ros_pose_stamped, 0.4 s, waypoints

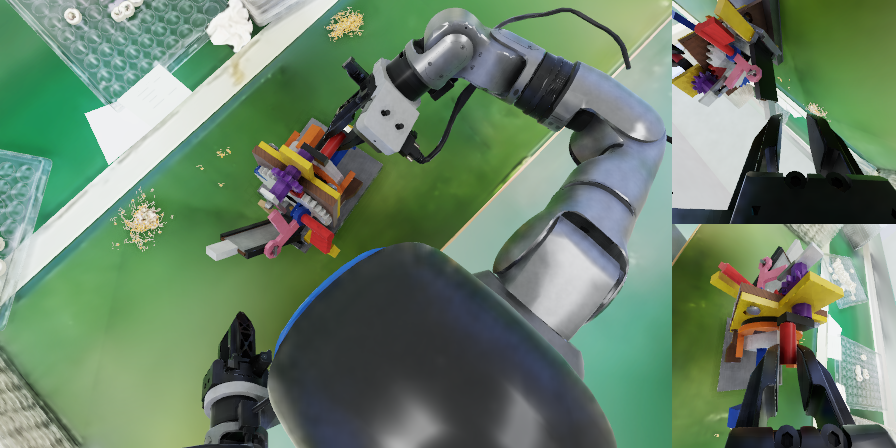R 245 -135 182, 20 74 -64, 86 18 47, 14. L 169 99 151, 65 -44 -62, -11 75 -65, 22. Camera 91 14 765, 14 -13 -98, -69 -72 0
right_pose: {position: {x: 0.2447, y: -0.1353, z: 0.1823}, orientation: {x: -0.500, y: -0.754, z: -0.403, w: 0.136}}
right_gripper: {position: 0.0141}
left_pose: {position: {x: 0.1685, y: 0.0993, z: 0.1515}, orientation: {x: -0.168, y: 0.884, z: -0.308, w: 0.309}}
left_gripper: {position: 0.0224}

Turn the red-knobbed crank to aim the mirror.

right_pose: {position: {x: 0.2578, y: -0.1324, z: 0.1970}, orientation: {x: -0.492, y: -0.754, z: -0.414, w: 0.134}}
right_gripper: {position: 0.0000}
left_pose: {position: {x: 0.1684, y: 0.0994, z: 0.1514}, orientation: {x: -0.167, y: 0.884, z: -0.308, w: 0.309}}
left_gripper: {position: 0.0221}
